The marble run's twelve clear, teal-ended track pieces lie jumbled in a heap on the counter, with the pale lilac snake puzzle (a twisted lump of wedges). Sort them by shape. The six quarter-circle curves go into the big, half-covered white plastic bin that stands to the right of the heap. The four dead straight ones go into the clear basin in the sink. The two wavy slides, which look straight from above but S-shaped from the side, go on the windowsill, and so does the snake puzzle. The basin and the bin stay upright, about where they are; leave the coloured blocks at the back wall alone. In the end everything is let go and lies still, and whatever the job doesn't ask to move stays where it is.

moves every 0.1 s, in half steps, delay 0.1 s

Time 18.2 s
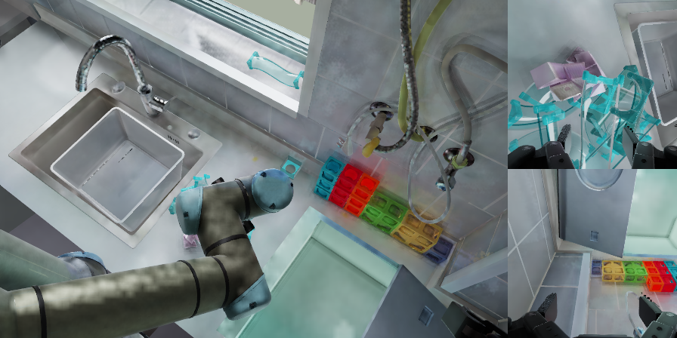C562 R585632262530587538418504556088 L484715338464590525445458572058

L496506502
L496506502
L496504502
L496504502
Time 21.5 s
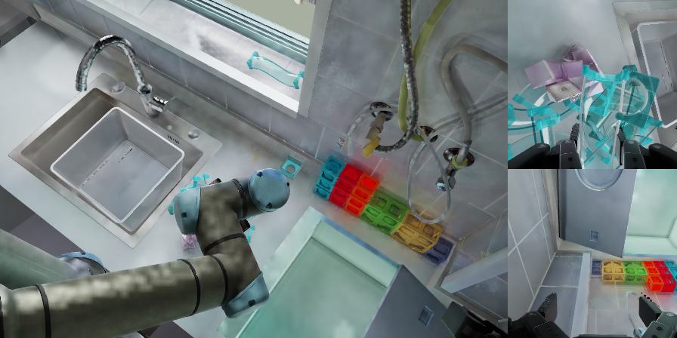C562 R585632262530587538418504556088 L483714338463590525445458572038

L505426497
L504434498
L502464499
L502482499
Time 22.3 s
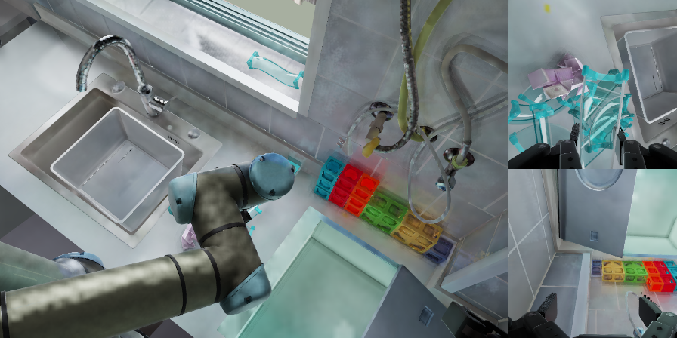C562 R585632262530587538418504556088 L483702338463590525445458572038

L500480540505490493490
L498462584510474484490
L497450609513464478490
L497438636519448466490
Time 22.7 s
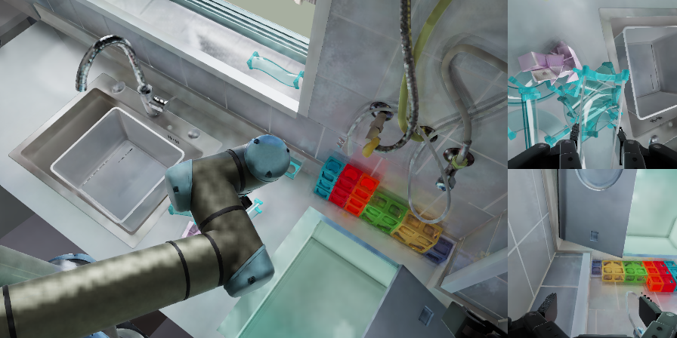C562 R585632262530587538418504556088 L483696351468591525432460562038

L497436640521442462490
L496436646520432456490
L496438646519426454490
L494440647517420449490
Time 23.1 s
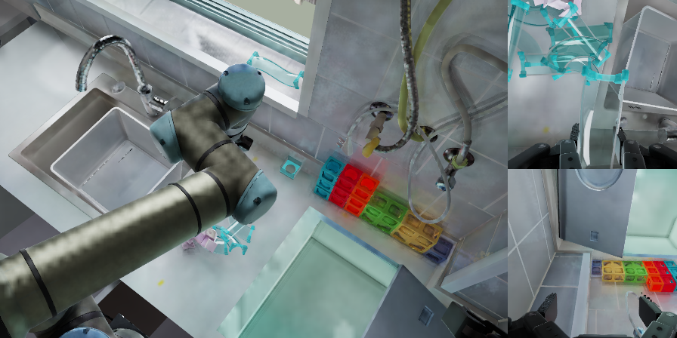C562 R585632262530587538418504556088 L483684377482595527406476523038

L494440647514420448490
L492440648509420448490
L492442648505420448490
L490446649501422450490
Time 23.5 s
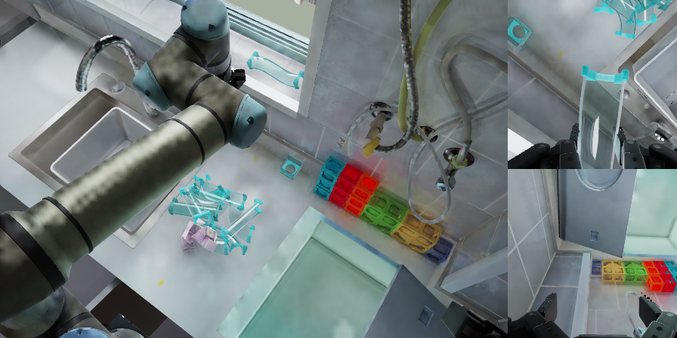C562 R585632262530587538418504556088 L482673404500596529404508472038

L491448650499424449490
L492460648495434455490
L493470645493442461490
L492500625494456470490
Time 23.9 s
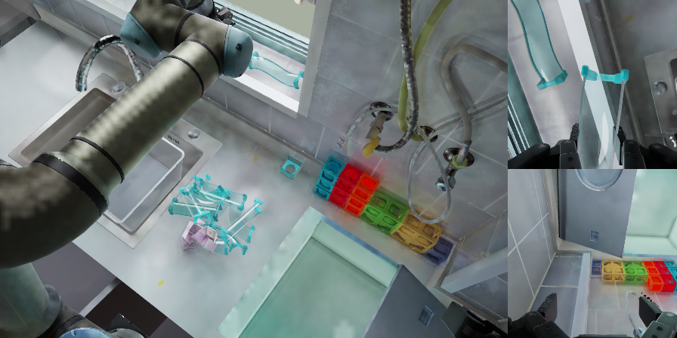C562 R585632262530587538418504556088 L481665431515594530432532435038

L493520609494464476490
L495552570497480486490
L499566541498488492490
L499562512
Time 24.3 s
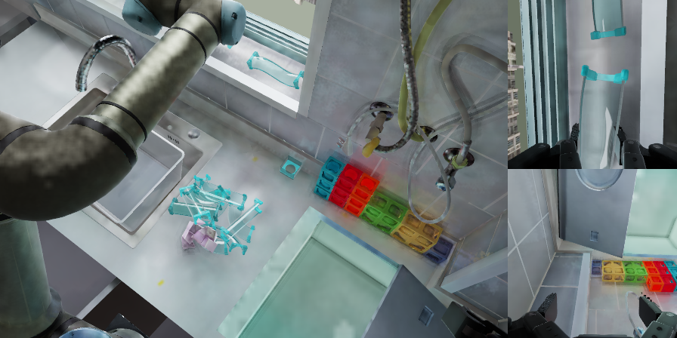C562 R585632262530587538418504556088 L480671446521593531447538424038

L498546505
L498522501
L498514501
L497506499498500501515
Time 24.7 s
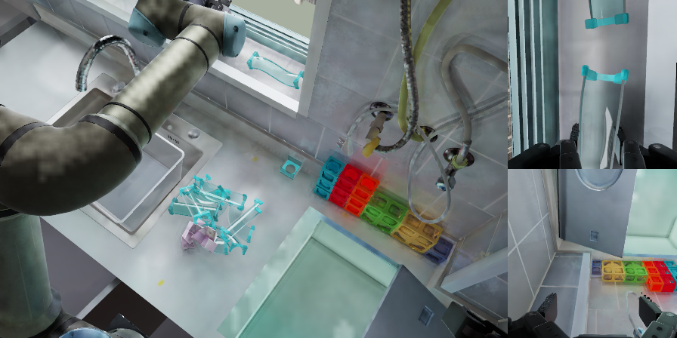C562 R585632262530587538418504556088 L480676447521593531448538423038

L497504499498500501515
L497504499498500501515
L498504501500500500513
hold
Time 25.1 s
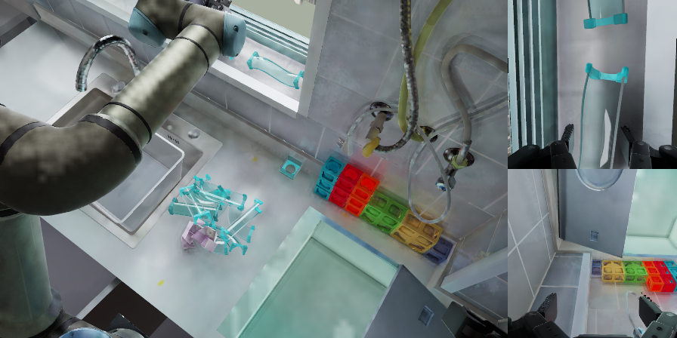C562 R585632262530587538418504556088 L480677446521593531448537423052

hold
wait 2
L496486497
L495470496
L493444477501504502500
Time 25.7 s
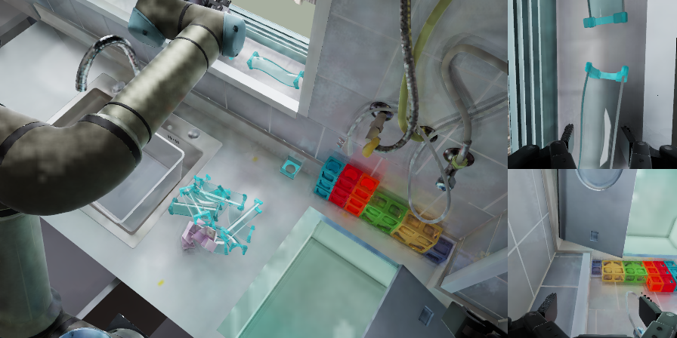C562 R585632262530587538418504556088 L480675446521593530448537423052

L490426463502508504500
L486446420502520508500
L486478388500530513500
L484512358501544520523
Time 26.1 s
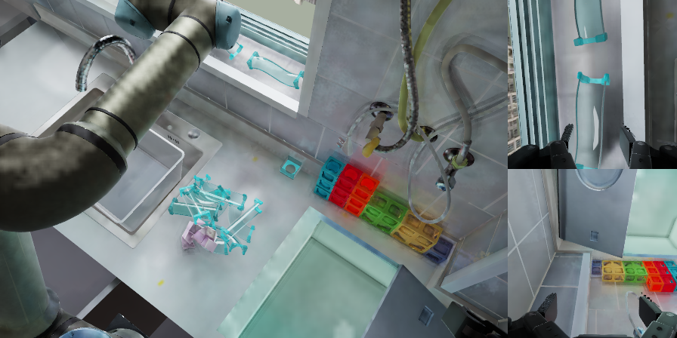C562 R585632262530587538418504556088 L477667434520594529438535429052

L483526352502552521523
L483540347501562524523
L485542346501566524511
L485548348499572525500
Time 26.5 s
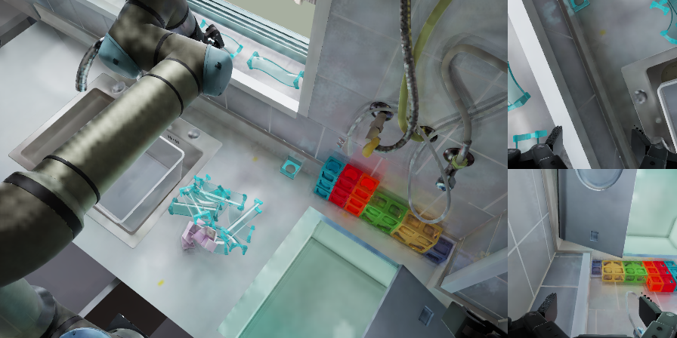C562 R585632262530587538418504556088 L474673406515596522413524457075

L484550349498574523500
L483554352497578521500
L482558350496578522500
L481562353495578521500
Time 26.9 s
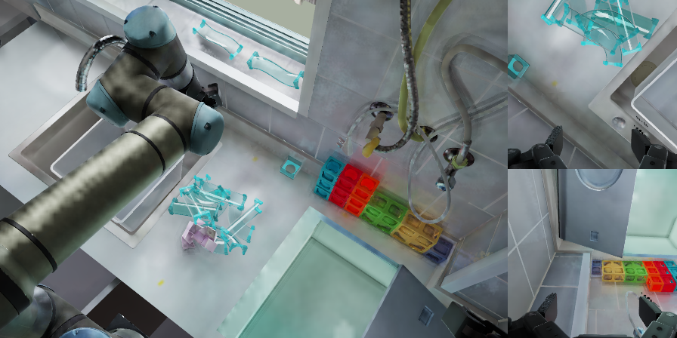C562 R585632262530587538418504556088 L471684378510598514401510504075

L482564354494578519500
L480570355492574515500
L481572357491572513500
L478576361492564511500
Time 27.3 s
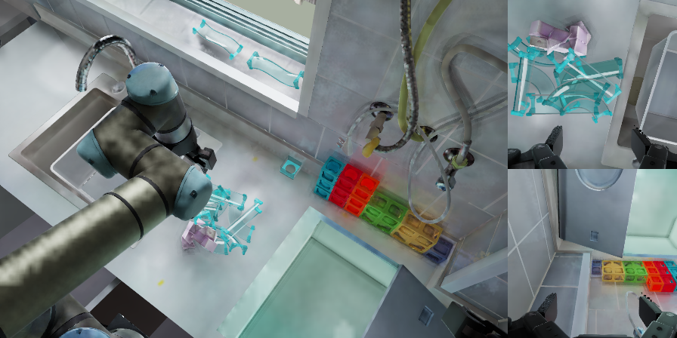C562 R585632262530587538418504556088 L467697352504600506413501549075

L479576362493562508500
L482574372494550505500
L486570384494542505500
L490558424497524504500
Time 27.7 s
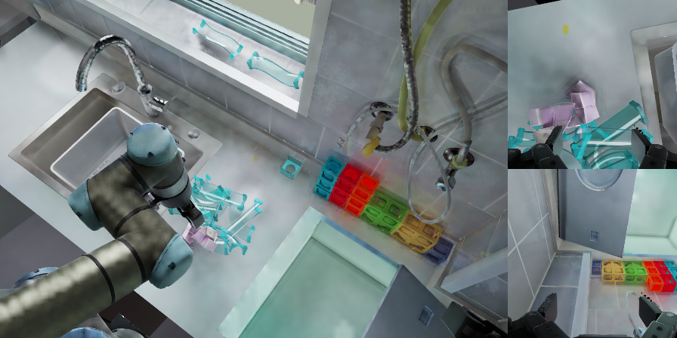C562 R585632262530587538418504556088 L463711328501600501434500575075

L494550458498514501500
L499526489
L500512496
hold
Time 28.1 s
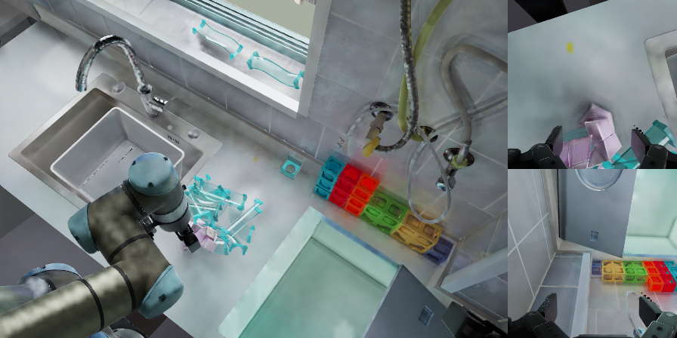C562 R585632262530587538418504556088 L462717323500600500439500579075

hold
L502502499
L500504500
L500506500
L500506500
L500506500
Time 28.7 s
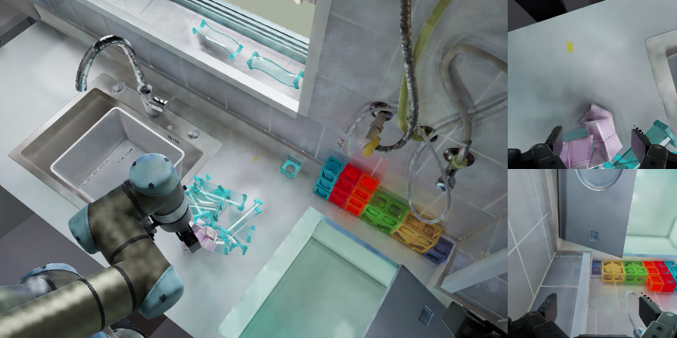C562 R585632262530587538418504556088 L462718323500600500439500579075

L500504500
L500504500
L498506501
L498506501
